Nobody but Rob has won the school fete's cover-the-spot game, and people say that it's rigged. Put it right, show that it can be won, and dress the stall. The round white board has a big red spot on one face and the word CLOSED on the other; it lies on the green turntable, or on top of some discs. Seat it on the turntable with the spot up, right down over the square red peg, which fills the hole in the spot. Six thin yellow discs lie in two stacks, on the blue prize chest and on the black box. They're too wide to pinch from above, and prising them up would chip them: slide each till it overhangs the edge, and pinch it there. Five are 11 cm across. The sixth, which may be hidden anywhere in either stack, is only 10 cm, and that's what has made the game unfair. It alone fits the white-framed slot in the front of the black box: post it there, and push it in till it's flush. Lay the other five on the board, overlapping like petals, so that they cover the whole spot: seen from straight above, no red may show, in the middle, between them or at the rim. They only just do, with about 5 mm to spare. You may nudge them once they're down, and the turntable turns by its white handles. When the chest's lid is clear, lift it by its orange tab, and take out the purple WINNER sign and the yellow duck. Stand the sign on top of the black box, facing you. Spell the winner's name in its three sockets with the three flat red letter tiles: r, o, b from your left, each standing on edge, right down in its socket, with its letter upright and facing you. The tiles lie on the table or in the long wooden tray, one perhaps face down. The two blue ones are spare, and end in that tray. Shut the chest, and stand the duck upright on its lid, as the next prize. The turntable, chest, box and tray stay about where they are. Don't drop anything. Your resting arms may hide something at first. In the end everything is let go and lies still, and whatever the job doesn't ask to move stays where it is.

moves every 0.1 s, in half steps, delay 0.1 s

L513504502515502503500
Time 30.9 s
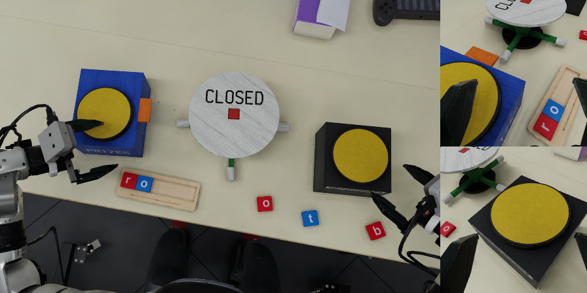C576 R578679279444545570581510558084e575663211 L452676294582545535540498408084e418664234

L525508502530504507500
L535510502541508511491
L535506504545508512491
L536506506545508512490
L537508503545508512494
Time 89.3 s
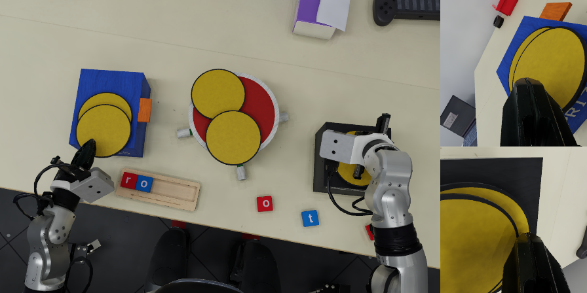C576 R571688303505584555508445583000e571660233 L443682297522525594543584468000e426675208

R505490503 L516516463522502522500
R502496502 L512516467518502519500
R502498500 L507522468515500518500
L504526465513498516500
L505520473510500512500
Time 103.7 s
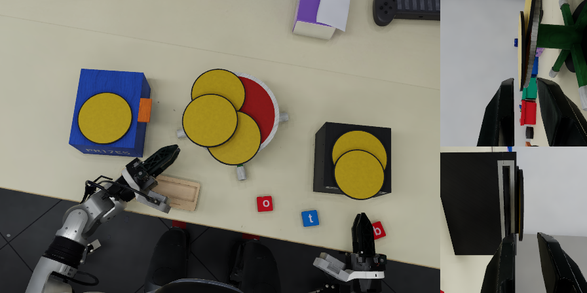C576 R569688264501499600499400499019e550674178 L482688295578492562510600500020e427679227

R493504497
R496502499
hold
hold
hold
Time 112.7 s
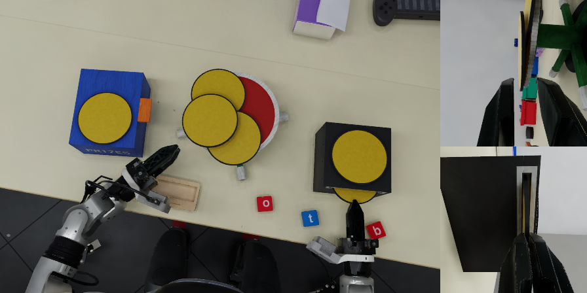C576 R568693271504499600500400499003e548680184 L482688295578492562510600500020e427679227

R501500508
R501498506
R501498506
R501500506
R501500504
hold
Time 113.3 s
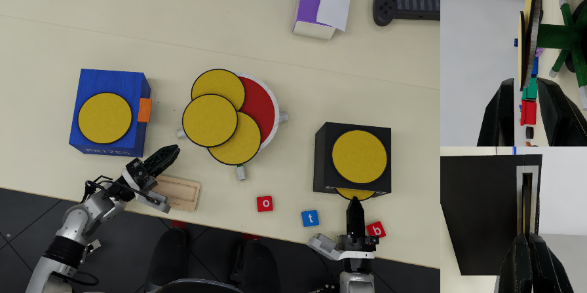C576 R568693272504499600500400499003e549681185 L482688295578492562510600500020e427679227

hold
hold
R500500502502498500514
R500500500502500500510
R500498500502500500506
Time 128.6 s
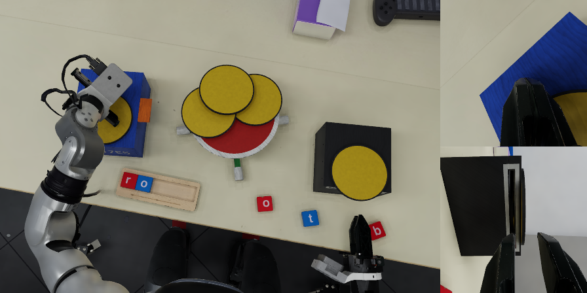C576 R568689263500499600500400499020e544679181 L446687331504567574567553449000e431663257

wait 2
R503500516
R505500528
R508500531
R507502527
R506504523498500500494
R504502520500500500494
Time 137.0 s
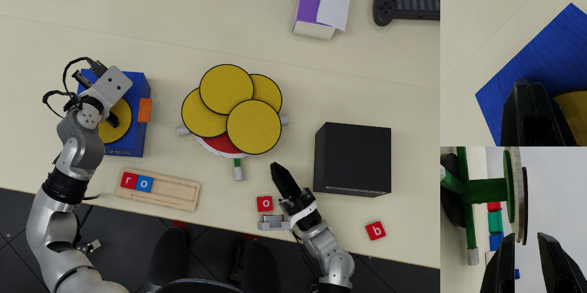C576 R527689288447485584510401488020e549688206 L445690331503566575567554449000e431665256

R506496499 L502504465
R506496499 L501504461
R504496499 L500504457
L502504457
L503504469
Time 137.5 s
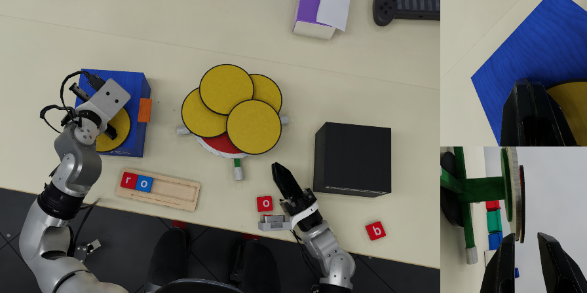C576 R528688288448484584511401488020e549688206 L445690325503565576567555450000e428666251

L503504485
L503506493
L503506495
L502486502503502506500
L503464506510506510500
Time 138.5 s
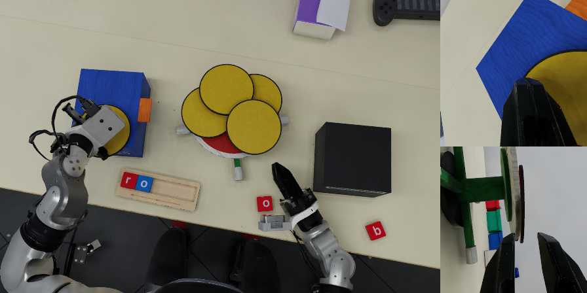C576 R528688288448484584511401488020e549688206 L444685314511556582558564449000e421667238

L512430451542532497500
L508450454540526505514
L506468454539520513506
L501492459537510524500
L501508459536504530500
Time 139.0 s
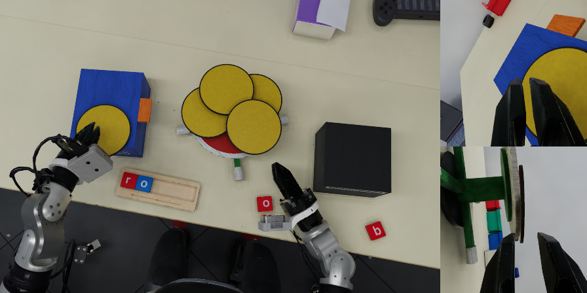C576 R528688288448484584511401488020e549688206 L445678303526534590548577457006e420670218

L501518461534502532506
L503528459530502533507
L503530459530502533508
L500536457528500534505
L505524469518500521500
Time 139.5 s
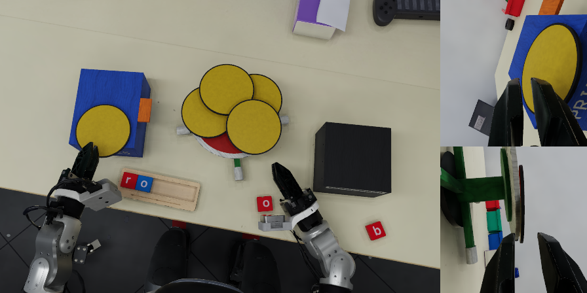C576 R528688288448484584511401488020e549688206 L443682295519516597527594479011e424670205

L505524471516500520505
L501524471515500518500
L501530469514500520500
L502522477508500511500
L502518479506500509500
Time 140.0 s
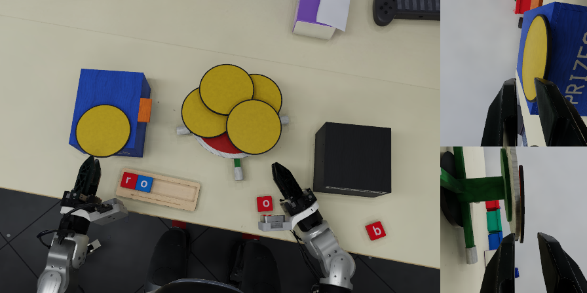C576 R528688288448484584511401488020e549688206 L442686291517506598512599492016e427671199

L501518482505500507500
L500520480506500509500
L500520480506498509500
L500520480505498507500
L500520480505498507500
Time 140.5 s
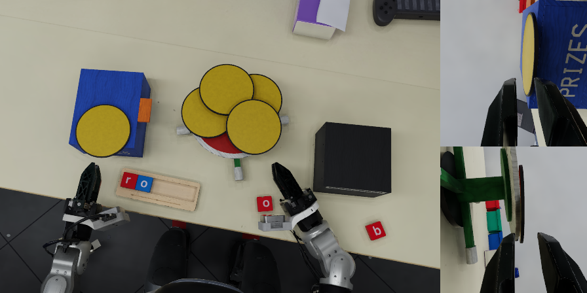C576 R528688288448484584511401488020e549688206 L442688288516500599504600499016e428671198

L501518482
L503514485
L504510489
L503510491
L503510491
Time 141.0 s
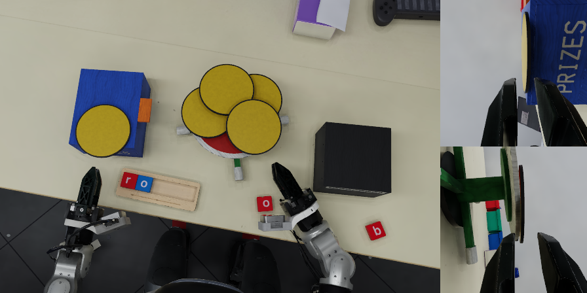C576 R528688288448484584511401488020e549688206 L442690286516497599500600503016e429671197

L503508491
L501506494
hold
hold
hold
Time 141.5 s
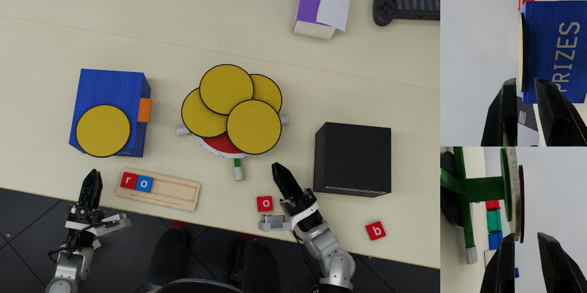C576 R528688288448484584511401488020e549688206 L442691285516498599500600502016e430671196

hold
L501500516
L503500528
L500502533
L497504527
L497504515
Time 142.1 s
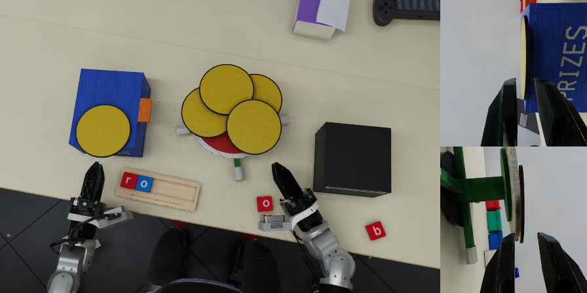C576 R528688288448484584511401488020e549688206 L443690289516497599501600503016e429673199

L498504513
L499502514
L499502518
L499502518
L499502518
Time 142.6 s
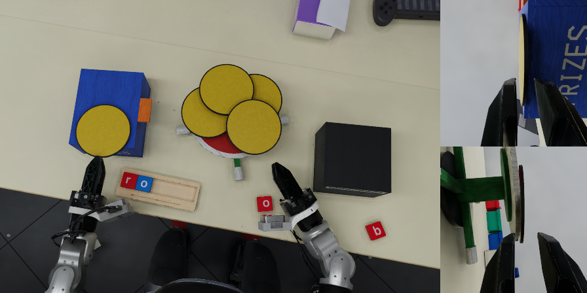C576 R528688288448484584511401488020e549688206 L443691292516498599501600502016e429675202

L498502513
L497502507
L497500505
L499500504500500502484
L499498504500500502484
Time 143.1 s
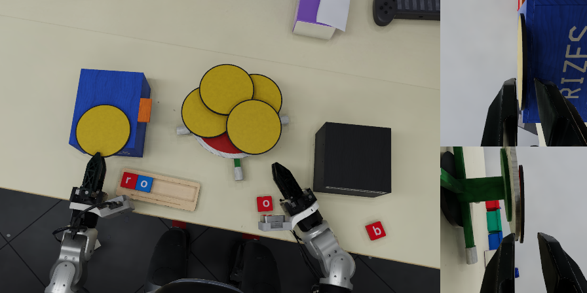C576 R528688288448484584511401488020e549688206 L443691294516499599501600501011e429676203

L498498502500500502495
hold
hold
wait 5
L513486492502504500498
L527472483504508499498
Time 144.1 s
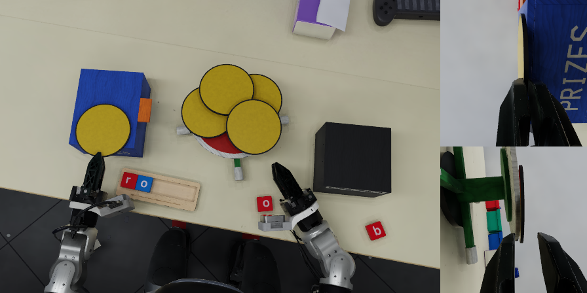C576 R528688288448484584511401488020e549688206 L443691294516499599500600501003e428676204

L556468486508516499498
L576474492510522498498
L591484496509524496498
L564492495508518497498
L566492494508518497498
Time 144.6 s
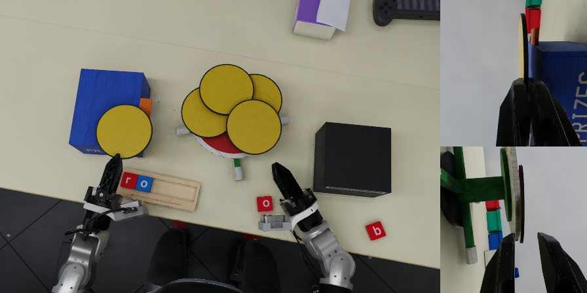C576 R528688288448484584511401488020e549688206 L455687292527495596501600505003e429676204

L574490495508520497498
L590486494509524496498
L566490492508518497498
L566492492508518497498
L576490492508520497498
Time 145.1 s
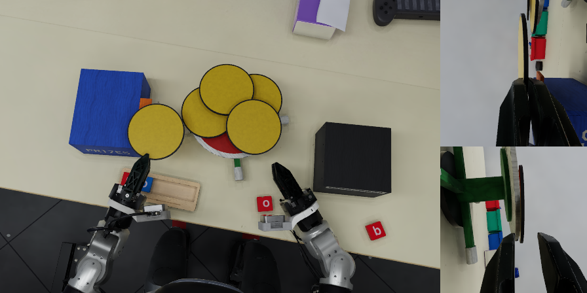C576 R528688288448484584511401488020e549688206 L469685292540490591503600509003e431680207

L590488494509524496498
L566494492506518497498
L566496492504518497498
L568496492504518497498
L572492493507520495498
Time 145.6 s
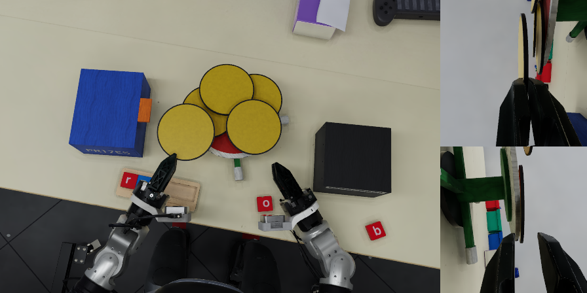C576 R528688288448484584511401488020e549688206 L483683292551485585505599514003e434684212

L561494491506518497498
L547496492504514497498
L540500495504510497498
L535504500501508496498
L531504501501508496498
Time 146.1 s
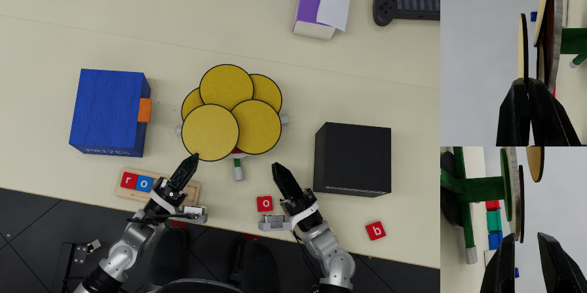C576 R528688288448484584511401488020e549688206 L493683292558483580507598516003e437686216

L526504499503506495498
L526502499503506495498
L526502499504506497498
L526500499504506497498
L524500498501506496498
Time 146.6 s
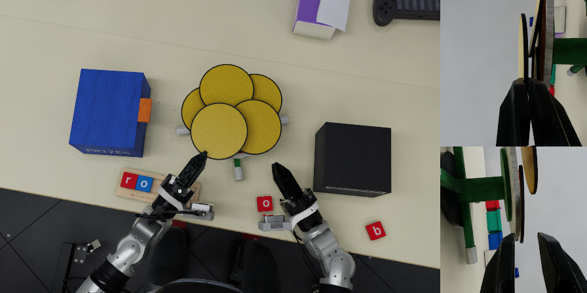C576 R528688288448484584511401488020e549688206 L497685293560482578507598516003e439688219

L518496497501506496498
L513494494501504496498
L511492494503504495498
L511492494
L511492494501504496498
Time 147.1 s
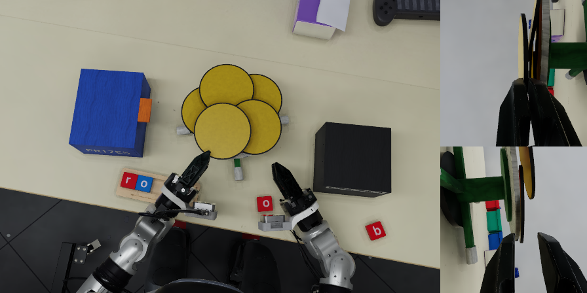C576 R528688288448484584511401488020e549688206 L498686293561483578507598516003e440688220

L509494496
L506494497
L504494497
L502496498
hold
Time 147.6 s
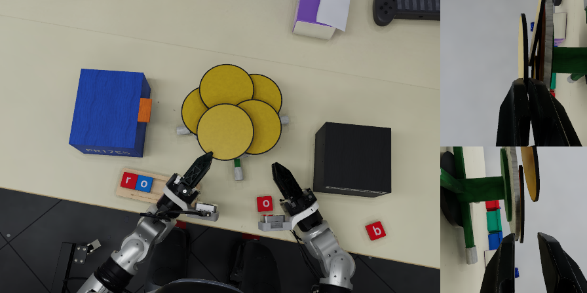C576 R528688288448484584511401488020e549688206 L499685293561481577509598517003e440689220

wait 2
L500506500
L500512500
L500514500502500500498
L500518500
L500518498
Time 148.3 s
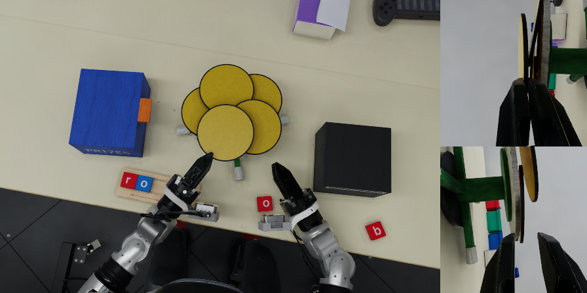C576 R528688288448484584511401488020e549688206 L499686292561480576510598517003e441689220

L500514500
L500510500
L500506500
L500504500500500502518
L500504500500500502518
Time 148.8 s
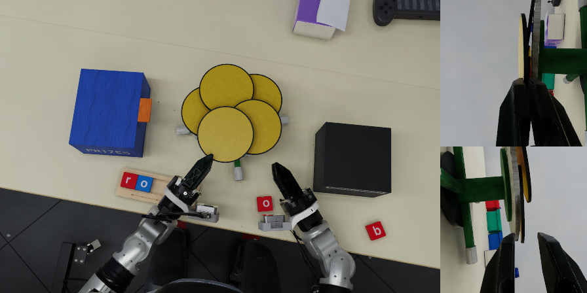C576 R528688288448484584511401488020e549688206 L499688292561480576510598518005e441689220

L500502500500500502512
hold
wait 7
R521496482489506504500 L478506480500500498500
R544492462475512510500 L456510461
R542484464480510512500 L457504463
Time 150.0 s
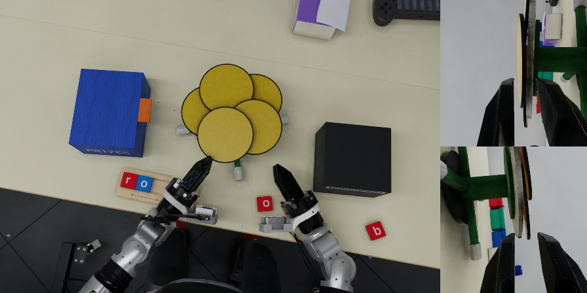C576 R530690286450488586511401493020e550688203 L497690290562482577508598517020e440688219

R544476464480510514506 L454486492495498483500
R551478458476514514506 L448480513486496470500
R544482464480512514500 L452484517485496474500
R547476465480512514500 L449482521483494473500
R553480458474514515500 L442482527481494471500
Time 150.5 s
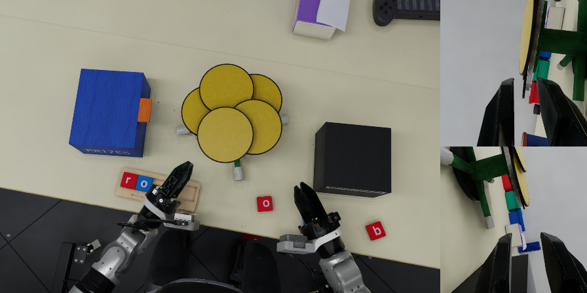C576 R540687277459500591521403510025e551683191 L488689289558479579520597510020e434684215

R544482464478512512500 L451484521485496474500
R547480465480514512507 L449486523483496473500
R556480460474516513507 L442488529481494471500
R549486465478512512500 L452490525484494477500
R552480470478514514500 L456494524484488480500
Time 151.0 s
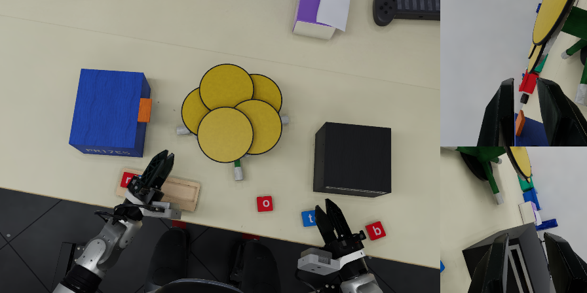C576 R550685268468515593532409526031e554675182 L478686293552479583539592499020e431682216

R561482469472516515500 L456496528481484483500
R575482466464520517507 L459500530479474496505
R579478474465520519507 L466500526479466506505
R580478480465522519507 L470502526480462514500
R582478481464522517500 L472504523481460518500
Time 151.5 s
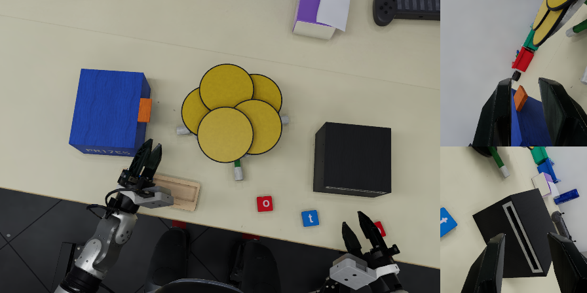C576 R563682261475535590546422542038e559664177 L471686299537490592545589491024e432683215

R584480481464524517505 L480508522481462518500
R580480482468522516500 L481506520483466517500
R562482485477518510500 L484506513486474515500
R554484486481516507500 L485506509488480512500
R549486487485514507500 L489506508490482510500
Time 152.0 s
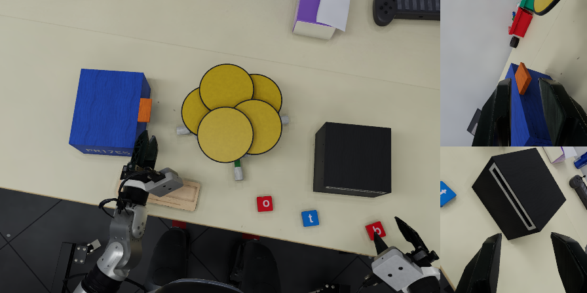C576 R577679258480553583560440553043e565654178 L468688304514507599537592488024e438687217

R545486490485512505500 L491502508491484508500
R541488491489512504500 L491502506493486507500
R535488494490510502500 L491500506495488507500
R531490494492510501500 L493500505497490507500
R524490496496506499500 L491504508494484509500
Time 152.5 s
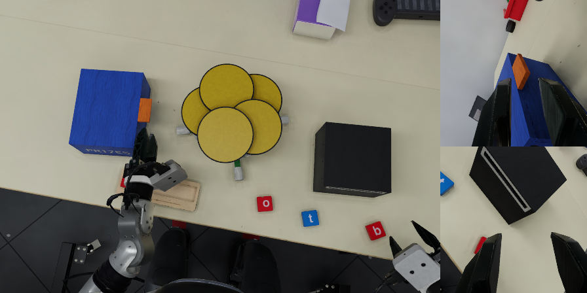C576 R583678256482560578566449555043e567651180 L467689305504513599534593486024e442689221

R518492497 L490508510490480510500
R514492498 L488508512488476512500
R512492500 L489508506492482510500
R512492500 L490504502495490507500
R512492500 L494502499499496504500
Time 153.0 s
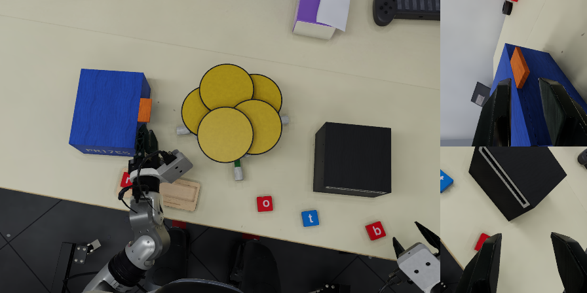C576 R584678255483561577567450555043e567650180 L466691307492520598531594483024e447691226

R510492498 L496496501
R506496499 L496496501
L496496501
L498496500
L498496500
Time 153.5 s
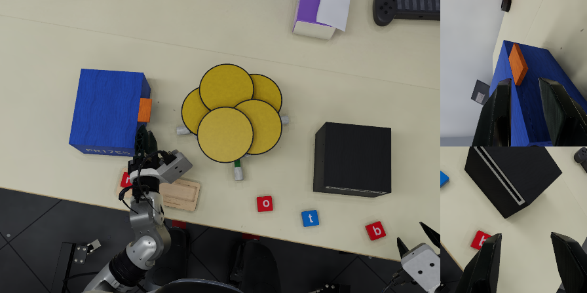C576 R585677255484561577567449554043e567650180 L465691307491521597530594483024e447691226

hold
hold
hold
L499502514
L497504529
L495510538
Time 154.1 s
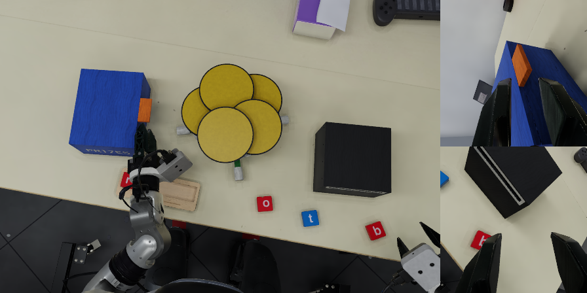C576 R585677255484561577567449554043e567650180 L465690309490519598529594484024e447691227

L493512538
L494510523
L496506511
L498504502
hold
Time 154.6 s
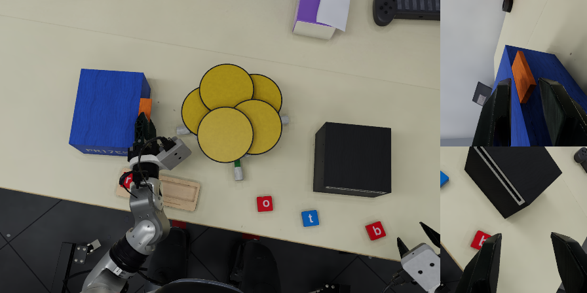C576 R585677255484561577567449554043e567650180 L465692314490520597529594483024e447690231

hold
L498500502500500500495
L498500500500500500495
hold
hold
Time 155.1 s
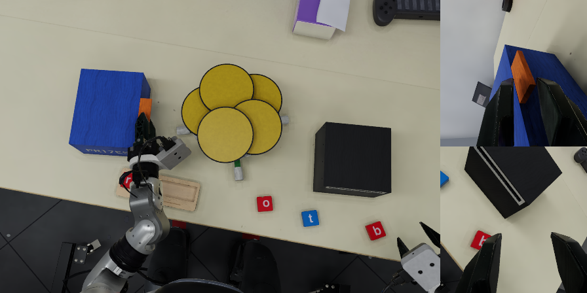C576 R585677255484561577567449554043e567650180 L465692314490520597529594483020e447690232

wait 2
L498478500500500488500
L494456501498502476500
L488436500496504464500
L484424499497504460500
L473422499498504456500
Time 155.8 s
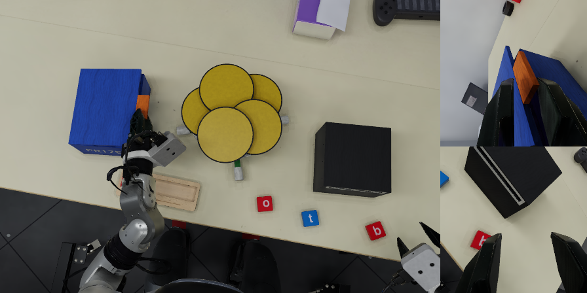C576 R585677255484561577567449554043e567650180 L464685314495524597542589480020e446689234

L465424500498504456500
L460430501496506456500
L451434501496504456500
L443440502496504456500
L440446503498504456500
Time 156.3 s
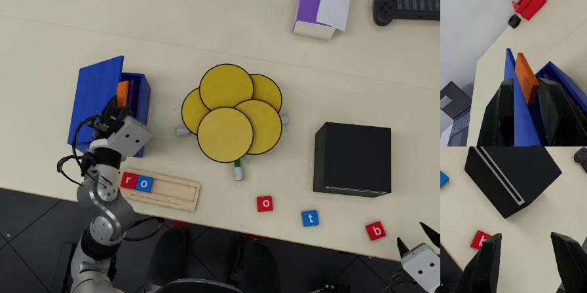C576 R585677255484561577567449554043e567650180 L457668315507525596567571476020e442685241

L436452503498504456500
L432458504498506456500
L425466503498506456500
L421472504498504454500
L421480504498504454500
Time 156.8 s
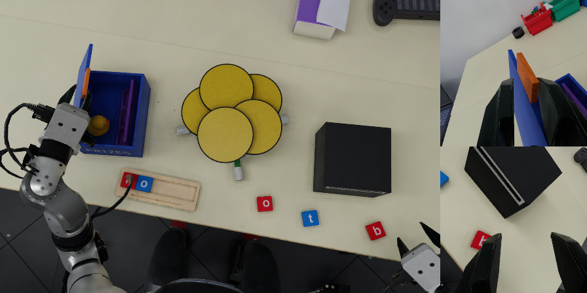C576 R585677255484561577567449554043e567650180 L442657315518522596585545474020e438681246

L422486506498504456500
L450494503499506470500
L458498503501506473500
L462500503502504475500
L460498503502504475500
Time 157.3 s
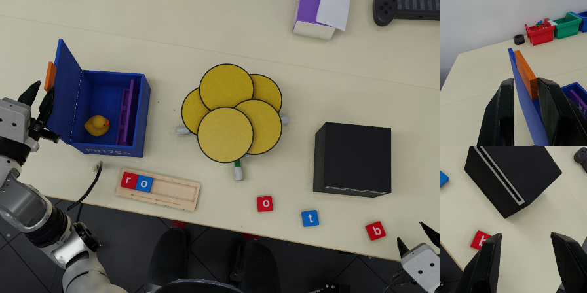C576 R585677255484561577567449554043e567650180 L429655316524517596594521473020e435678248

L470498503501504482500
L476500504501504486500
L482500503502504487500
L486500502500504490500
L488500502500504490500
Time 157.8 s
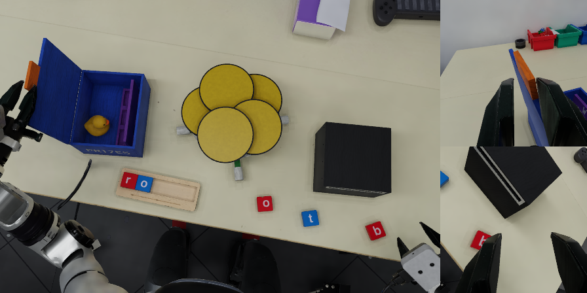C576 R585677255484561577567449554043e567650180 L421655317526513596596509473020e433676249

L488498502500504490500
L488498502502504489500
L490498502503504491500
L496496503501504496500
L502496502
